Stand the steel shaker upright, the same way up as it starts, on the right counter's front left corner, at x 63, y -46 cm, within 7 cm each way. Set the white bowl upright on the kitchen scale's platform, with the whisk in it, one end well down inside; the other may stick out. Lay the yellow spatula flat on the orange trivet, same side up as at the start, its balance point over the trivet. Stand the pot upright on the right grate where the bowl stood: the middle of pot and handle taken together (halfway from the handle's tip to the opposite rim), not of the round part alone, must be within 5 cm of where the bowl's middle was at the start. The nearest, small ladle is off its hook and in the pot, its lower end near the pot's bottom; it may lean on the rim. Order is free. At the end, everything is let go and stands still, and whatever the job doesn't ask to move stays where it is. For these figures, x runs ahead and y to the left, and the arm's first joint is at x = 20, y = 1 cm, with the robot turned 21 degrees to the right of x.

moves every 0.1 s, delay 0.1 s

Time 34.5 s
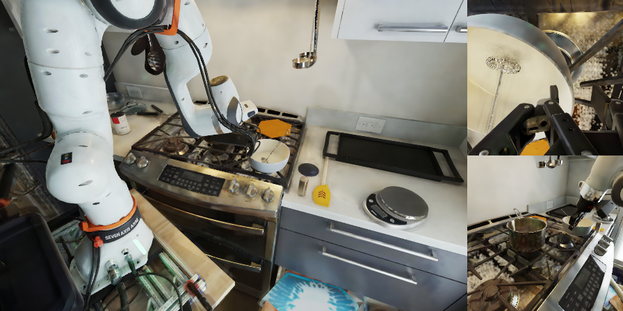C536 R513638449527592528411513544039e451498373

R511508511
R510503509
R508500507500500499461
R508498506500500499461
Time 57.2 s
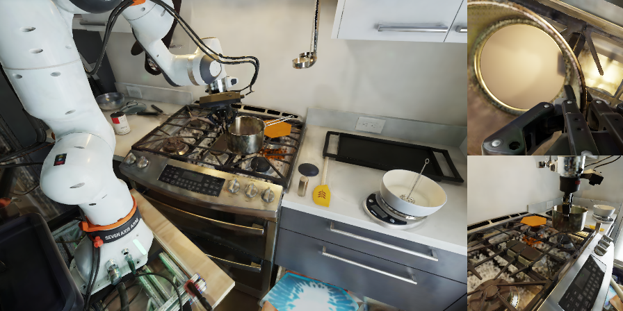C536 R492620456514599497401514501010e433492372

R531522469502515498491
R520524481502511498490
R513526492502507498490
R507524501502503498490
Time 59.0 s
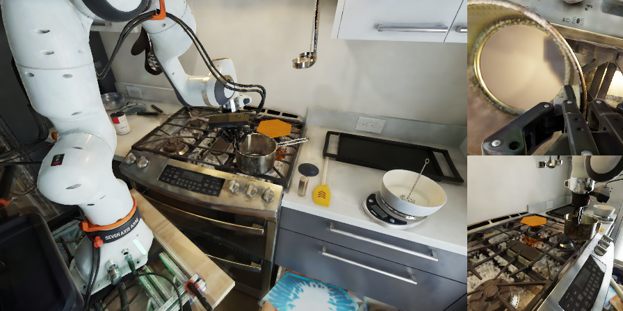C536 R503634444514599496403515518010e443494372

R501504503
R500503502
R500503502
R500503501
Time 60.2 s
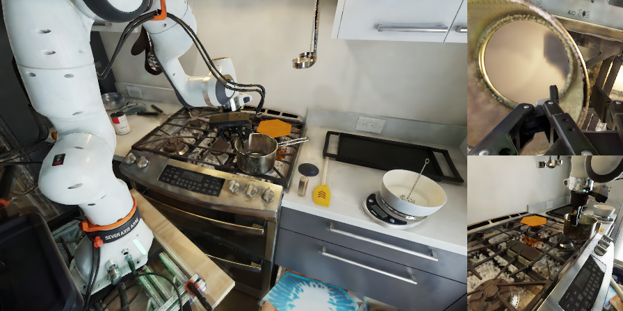C536 R504633446517599498403517518040e443494372

R496507497
R496507497
R496507497
R496507497
R494499497
R493491498
R493470497
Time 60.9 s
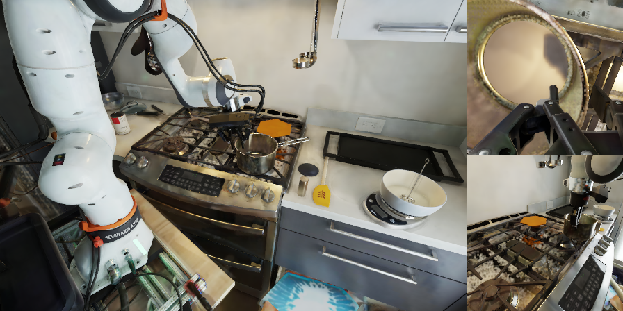C536 R504633445517599497403517518040e443494372

R493450497
R504441492499499501494
R513439487500499500494
R532454478502500501500
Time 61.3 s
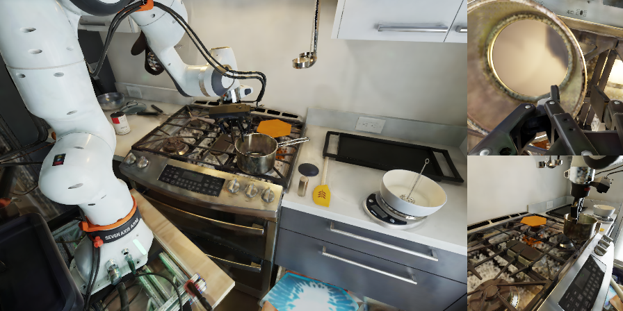C536 R505623446516599498403516519035e437492370

R548470471504501502500
R563489466506502503500
R571503466506502504500
R574513471508502504500
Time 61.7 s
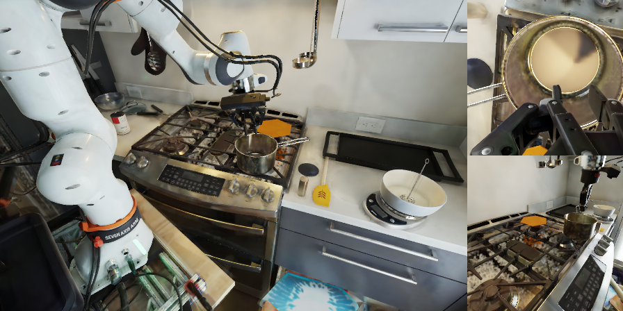C536 R519613438518598500404517522033e433491367

R575519477509502504500
R576524481511502505500
R577525482512503505500
R578528484515504504500
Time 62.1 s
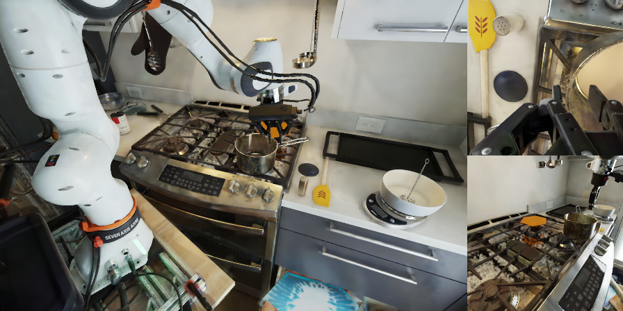C536 R541616427517598506405515527033e446494366

R579531485517504503500
R577537487518504503500
R577541489517505503500
R575546492517505502500
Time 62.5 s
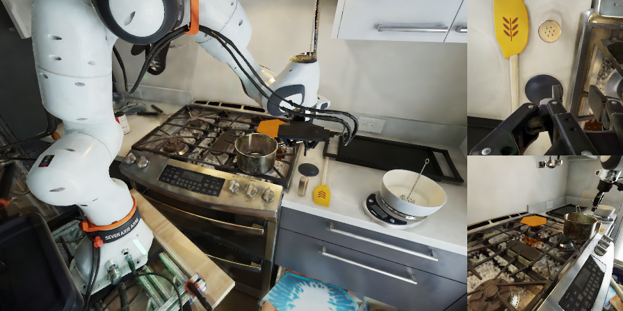C536 R563625419515597517406508534033e463502363

R574549495517505502500
R563549502515503501500
R554547507513502501500
R537536513510501500500
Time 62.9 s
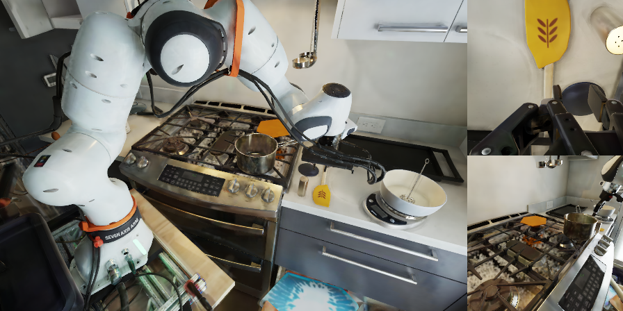C536 R581639414515595527408503539033e479515359

R525525517508500500500
R515511516506499500500
R510501513505499499500
R507496511504499499500
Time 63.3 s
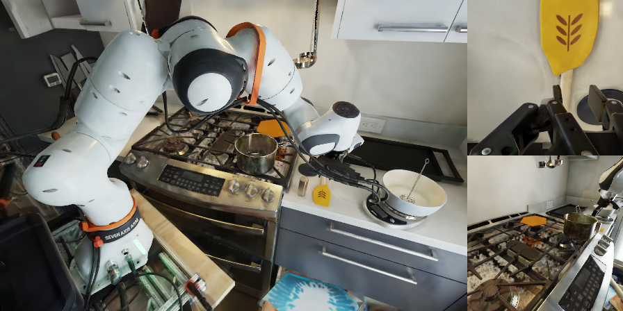C536 R587649416514594531409500541033e487525358

R505495508504499499500
R504496507504499500500
R503497506504499500500
R503497506504499500500
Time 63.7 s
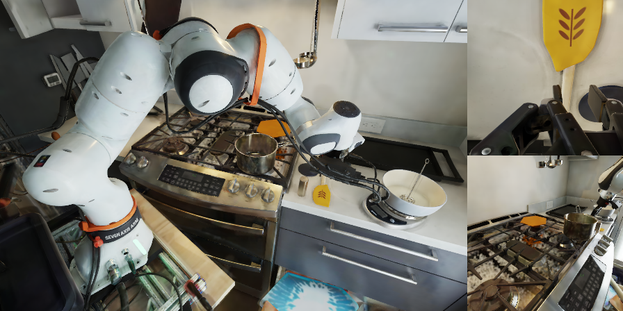C536 R588648417515594531409501540033e487525359

R503497506504499500500
R503497506504499500500
R503498506504499500500
R502498505503499500500
R501499503
hold
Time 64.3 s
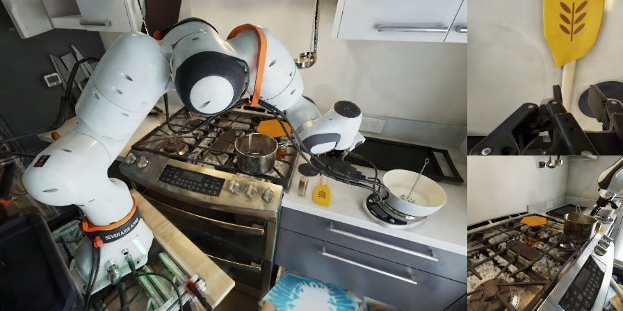C536 R589648418515593533408500540033e488526359

hold
hold
hold
hold
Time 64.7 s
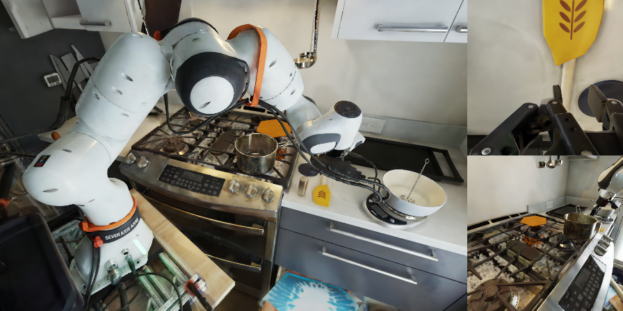C536 R589648418515593533408500540033e488526359

hold
hold
hold
hold
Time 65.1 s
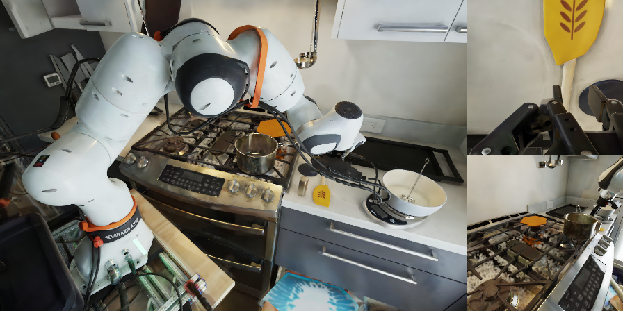C536 R589647418515593534408500540033e488526358

hold
R501508503
R502515507
R504528512
R507538517
R509536517
R510530514
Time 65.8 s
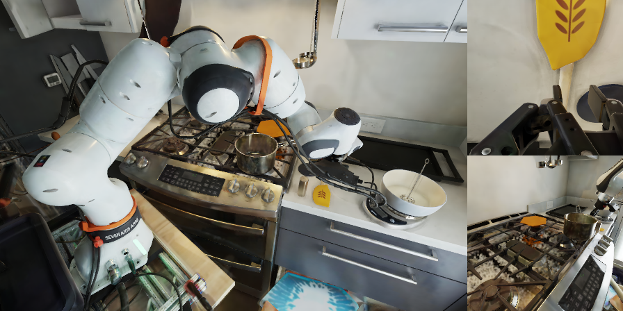C536 R589654421513593536408497539033e490530359

R510520508498500498500
R510512503497500498500
R509508500497500497500
R508507500497500497500
